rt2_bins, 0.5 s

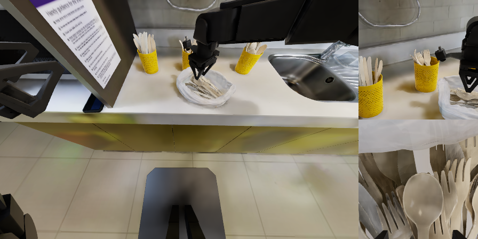R 610 -68 83, 5 -3 -100, 65 -76 5, 40. L 395 266 266, 82 -57 4, -57 -82 0, 99. Base. Camera 218 26 363, 51 -1 -86, 0 -100 1

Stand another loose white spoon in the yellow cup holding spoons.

0 129 129 125 121 128 128 155 128 128 128 128 128 128 3 128 128 128
